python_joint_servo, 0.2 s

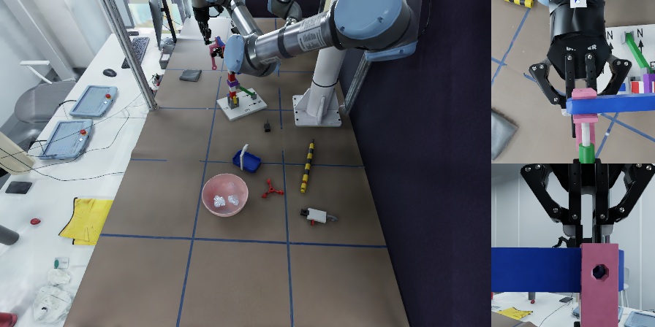R joints 28 -62 80 8 51 23, 596 -132 281, 87 49 1, 49 -87 1, 17. L joints -47 -179 -53 -74 -123 -263, 616 -121 357, -2 -3 -100, -48 88 -1, 13. Camera 360 1117 1016, 3 -58 -82, -100 -4 -2
right.servo_j([0.489, -1.077, 1.402, 0.136, 0.894, 0.395])
right.gripper.move(0.017)
left.servo_j([-0.813, -3.117, -0.932, -1.293, -2.147, -4.583])
left.gripper.move(0.013)

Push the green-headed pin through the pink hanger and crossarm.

right.gripper.move(0.018)
left.servo_j([-0.807, -3.118, -0.940, -1.289, -2.144, -4.587])
left.gripper.move(0.000)
